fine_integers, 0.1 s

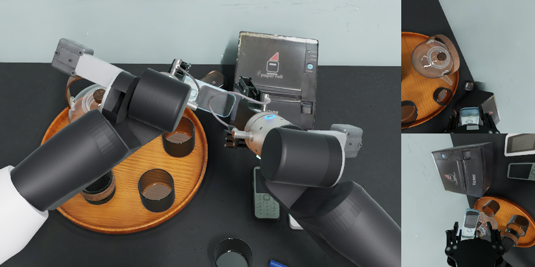R 558 -19 204, 71 27 -65, -70 18 -69, 69. L 606 77 201, 67 -8 -74, 68 -34 65, 44. Camera 96 16 848, 54 2 -84, 4 -100 0
55828,-1877,20404,-15798,16851,-4026,6945,60565,7731,20063,21159,14322,7578,4423

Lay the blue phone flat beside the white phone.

56036,-1566,20204,-15295,17194,-3828,6997,60164,7758,19779,20492,14913,7466,0
